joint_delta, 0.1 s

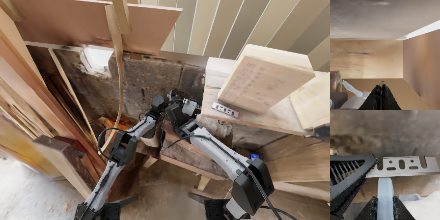R joints 34 109 85 -27 48 40, 459 -147 170, 76 -38 -53, -42 -90 4, 15. L joints -31 161 129 37 49 -94, 530 -155 136, 17 -98 5, 1 6 100, 4. Camera 110 -3 785, 50 -2 -87, -2 -100 1

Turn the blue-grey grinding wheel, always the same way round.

R542449468415506569497 L500500505491509502496
